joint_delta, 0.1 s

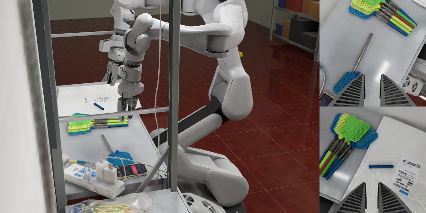R joints 16 -70 -88 -120 147 -56 -63, 325 -196 143, 25 10 -96, 35 -94 -1, 25. L joints -13 68 80 -120 -46 79 -45, 335 228 143, 11 -18 -98, -87 -50 0, 34. Base. Camera 605 1671 822, -25 -88 -40, -96 28 0

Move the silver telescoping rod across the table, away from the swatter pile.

R500500500500500500500501 L500500500500500500500502 B510501500
